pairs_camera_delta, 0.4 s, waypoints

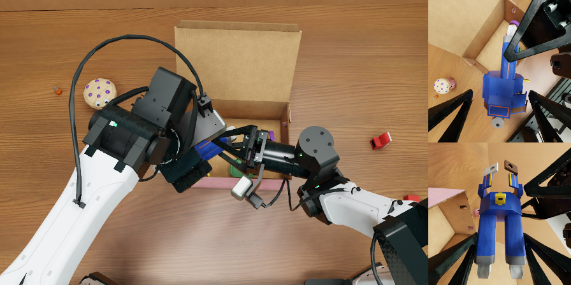R 9 4 756, -97 -21 15, -8 -30 -95, 65. L -55 16 710, 22 10 97, 58 79 -21, 87. Camera 902, 0 -35 -94

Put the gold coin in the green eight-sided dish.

R: position x=+68 y=-4 z=-9 rotation rx=-15.9 ry=+3.3 rz=+7.9 grip=-41 | L: position x=+14 y=-15 z=-29 rotation rx=-4.1 ry=+4.0 rz=-10.8 grip=+1
